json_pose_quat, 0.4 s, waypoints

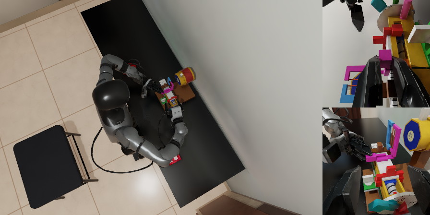R 285 -45 178, 18 96 -21, 98 -18 1, 58. L 275 52 129, 51 -86 1, 2 0 -100, 15. Camera 87 -322 1257, 12 25 -96, 90 -44 0
{"right": {"position": [0.285, -0.045, 0.178], "rotation": [0.401, -0.596, -0.499, -0.485], "gripper": 0.058}, "left": {"position": [0.275, 0.052, 0.129], "rotation": [0.194, -0.182, 0.679, -0.684], "gripper": 0.015}}

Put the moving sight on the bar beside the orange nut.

{"right": {"rotation": [0.401, -0.596, -0.498, -0.486], "gripper": 0.060}, "left": {"position": [0.275, 0.052, 0.130], "rotation": [0.195, -0.182, 0.679, -0.684], "gripper": 0.029}}
